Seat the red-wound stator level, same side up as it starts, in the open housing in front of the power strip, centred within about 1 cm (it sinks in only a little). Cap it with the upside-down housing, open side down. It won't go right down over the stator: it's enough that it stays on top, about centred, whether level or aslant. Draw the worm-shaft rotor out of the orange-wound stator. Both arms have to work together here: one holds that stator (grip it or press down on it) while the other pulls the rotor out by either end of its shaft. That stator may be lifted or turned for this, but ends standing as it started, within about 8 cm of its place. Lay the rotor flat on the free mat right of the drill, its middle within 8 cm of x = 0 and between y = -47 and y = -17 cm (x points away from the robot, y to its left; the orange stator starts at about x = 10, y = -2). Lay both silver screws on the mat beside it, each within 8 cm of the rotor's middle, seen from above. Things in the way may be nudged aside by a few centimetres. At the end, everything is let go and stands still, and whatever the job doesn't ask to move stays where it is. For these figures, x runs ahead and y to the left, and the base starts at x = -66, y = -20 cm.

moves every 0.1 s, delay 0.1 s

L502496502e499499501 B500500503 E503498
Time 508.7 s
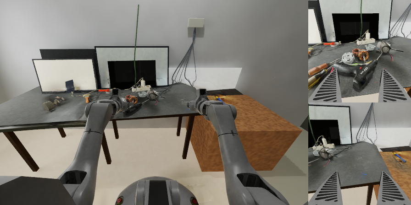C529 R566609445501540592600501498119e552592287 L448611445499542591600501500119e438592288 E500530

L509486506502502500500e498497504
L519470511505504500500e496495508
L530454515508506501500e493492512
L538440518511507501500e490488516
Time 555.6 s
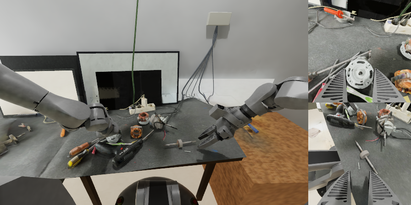C529 R558618363449584517533500594053e632533272 L440631391488580559593489534078e405497312 E500530

L498500500500500500460
L498500500500499500460
L502486502e502488498
L505472503
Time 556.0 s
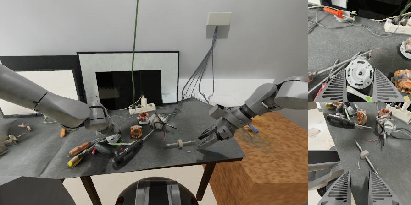C529 R558618363449584517533500594053e632533272 L439631391488581558593489534078e405495312 E500530

L516463511
L525463516500501501490
L531471520500505501490
L532478521500508501490
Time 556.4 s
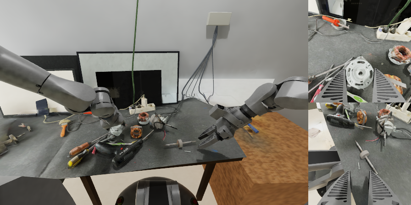C529 R558618363449584517533500594053e632533272 L448617395489581558594489533078e408487311 E500530

L532487521500513502490e523484507
L532493521500517502490e522486507
L531495521500518502490
L530496521501519502490
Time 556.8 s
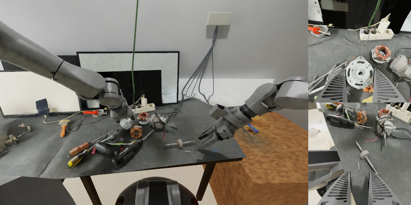C529 R558618363449584517533500594053e632533272 L461613403500581559598490514078e416482313 E500530

L526497518500517502490
L522498515500514501490
L515499510500509501490
L508501505500505501490
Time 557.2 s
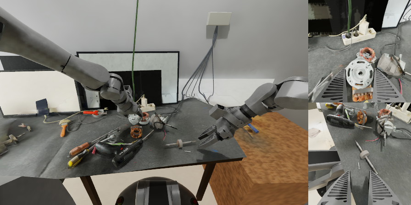C529 R558618363449584517533500594053e632533272 L472611410512580558599491492078e421481315 E500530

L503502502
hold
hold
hold
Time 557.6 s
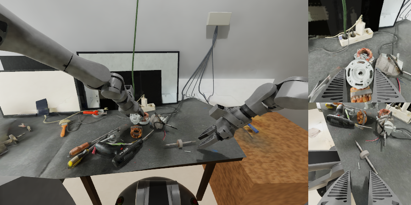C529 R558618363449584517533500594053e632533272 L474611411513580558599492489078e422481316 E500530

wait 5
L507500514
L513499528500498500490
L513500525
L512503523500498499490
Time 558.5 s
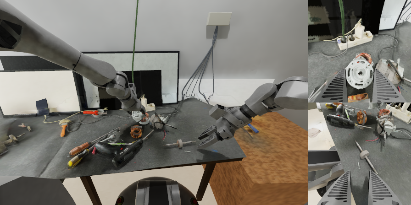C529 R558618363449584517533500594053e632533272 L477610418512580559599492490078e427483319 E500530

L512502524
L511502522500498499490
L507502512
L507503509
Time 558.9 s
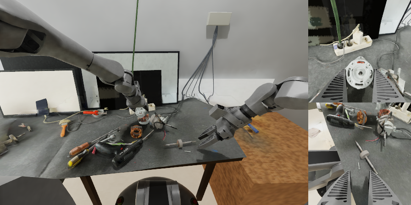C529 R558618363449584517533500594053e632533272 L481610427512580559599491492078e433486322 E500530

L507504511
L507504511500499500490
L504503505
L502504500
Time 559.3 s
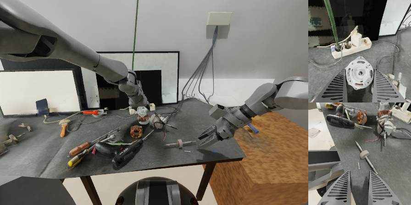C529 R558618363449584517533500594053e632533272 L483612431512579560599491493078e437489324 E500530

L500506500
L500505501
L500504501
L500505501
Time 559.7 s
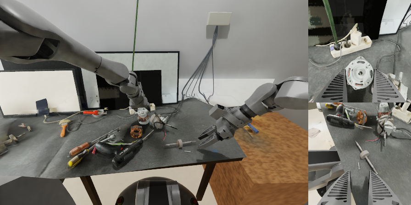C529 R558618363449584517533500594053e632533272 L483614431511580559599491493078e438490325 E500530

L500504501e496505501
L500504501e496505501
L498506500
L498504500
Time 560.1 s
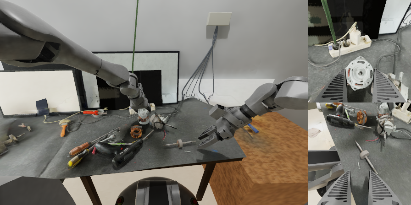C529 R558618363449584517533500594053e632533272 L484616431512580559599490493078e437492325 E500530

L498501501
L498499501
L499499501
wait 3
L499500500501500500522
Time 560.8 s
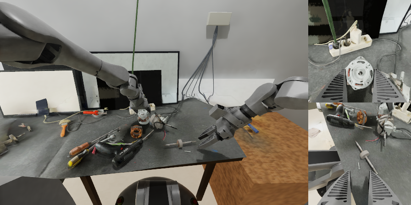C529 R558618363449584517533500594053e632533272 L483616431512580559599491493078e437493325 E500530

L499500500501500500522
L500500499500500500520
hold
hold
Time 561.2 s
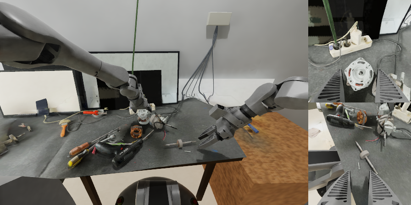C529 R558618363449584517533500594053e632533272 L483616431512579560599491493097e437492325 E500530

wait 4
L498487489499501500500
L495475479499502500500
L492476480500507501460
L491484484500511503460
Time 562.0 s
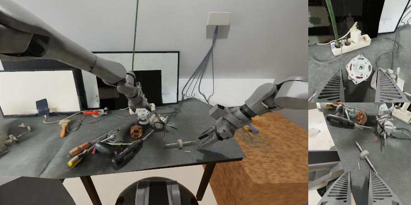C529 R558618363449584517533500594053e632533272 L482611426513580559599491490088e433487323 E500530

L491493488499514504460
L491499490498517504460
L489502491498518504469
L488502492499518504493
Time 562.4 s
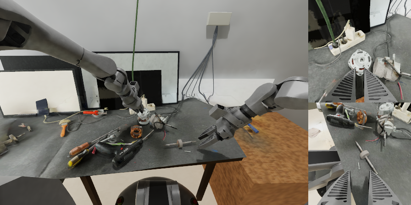C529 R558618363449584517533500594053e632533272 L479610420521582553595497468016e429483319 E500530

L488502492498518504500
L488502492498518505500
L488502492499517505500
L490503491499518504500e497501500
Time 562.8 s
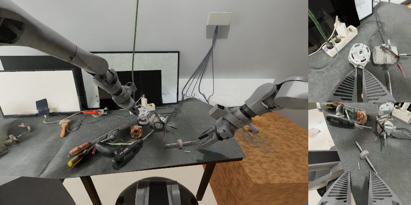C529 R558618363449584517533500594053e632533272 L474612416528585544583502444012e428482318 E500530

L490503492498518504500
L488504491498517505500
L489505490498518505500
L491504491498518504500
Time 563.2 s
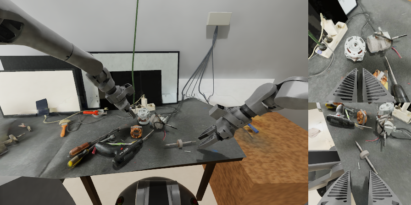C529 R558618363449584517533500594053e632533272 L469614411533588534565505424012e428482319 E500530

L491503492499518504500
L491505491498518505500
L491505491498518504500
L491505491498519504500e500510505
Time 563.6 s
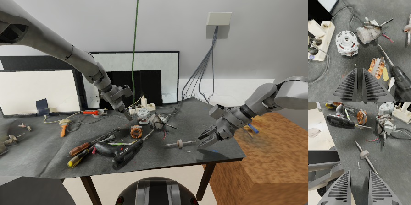C529 R558618363449584517533500594053e632533272 L465615407534591523542507410012e430484320 E500530

L489508489498519505500
L488510488498518504500
L487512485498518504500
L486514484498518504500
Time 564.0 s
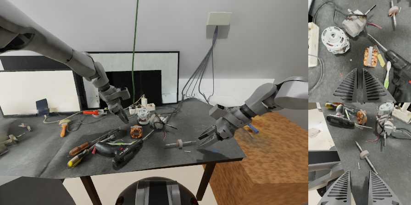C529 R558618363449584517533500594053e632533272 L460618403532594512516507402012e431488322 E500530

L485516483498518505500
L484517483498519505500
L484517483498519504500e496518505
L484517483497519504500e495519504
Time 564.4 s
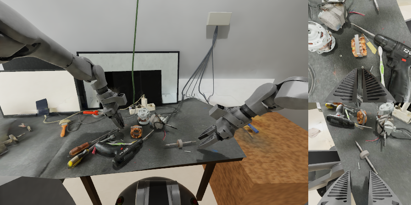C529 R558618363449584517533500594053e632533272 L454623396527596502489505401012e431493324 E500530

L485516483497516504500
L486515485498513504500
L491510490499509502500
L495506494499506501500
